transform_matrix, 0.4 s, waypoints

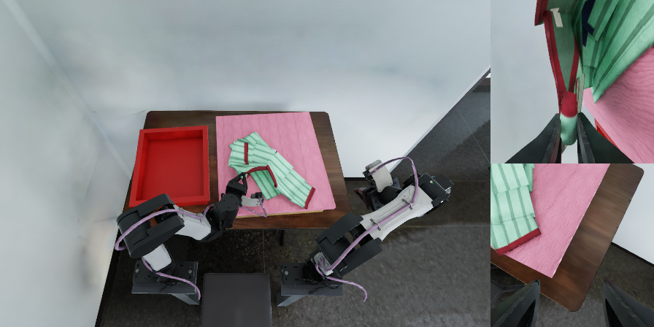R 219 -391 262, 63 30 -72, 51 -86 9, 49. L 298 -7 174, 95 -29 -13, -11 10 -99, 11. Camera -169 -3 1009, 53 -1 -85, 1 -100 2
right matrix: 0.589 0.505 0.630 0.219 0.418 -0.858 0.298 -0.391 0.692 0.088 -0.717 0.262; gripper: 0.049
left matrix: -0.297 -0.107 0.949 0.298 -0.952 0.104 -0.286 -0.007 -0.068 -0.989 -0.133 0.174; gripper: 0.011

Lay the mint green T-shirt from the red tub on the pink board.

right matrix: 0.589 0.506 0.630 0.219 0.420 -0.858 0.297 -0.391 0.690 0.089 -0.718 0.262; gripper: 0.048
left matrix: -0.262 -0.088 0.961 0.282 -0.965 0.053 -0.258 0.012 -0.029 -0.995 -0.099 0.169; gripper: 0.000
